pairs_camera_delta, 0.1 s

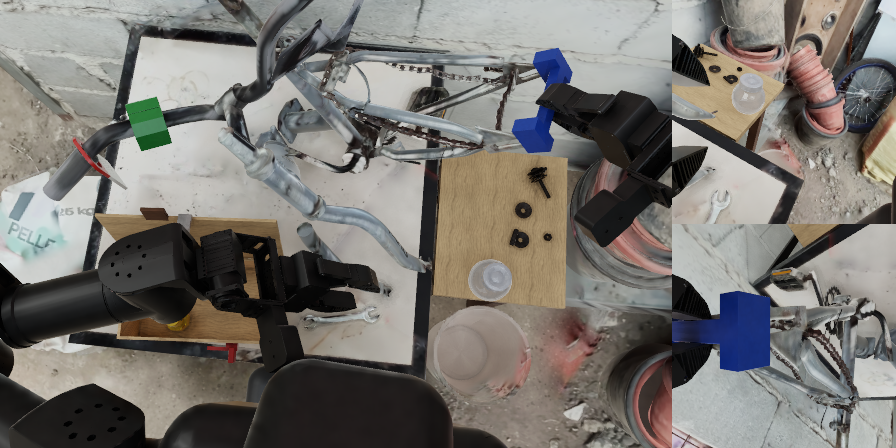R 285 -160 728, -43 -46 78, -63 -47 -62, 18. L 40 103 838, 76 19 62, -61 51 60, 51. Camera 1051, 0 -22 -98

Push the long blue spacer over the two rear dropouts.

R: position x=-2 y=+0 z=+4 rotation rx=-0.1 ry=+0.0 rz=+0.0 grip=-18 | L: position x=+0 y=+0 z=+0 rotation rx=+0.0 ry=-0.1 rz=+0.0 grip=+1
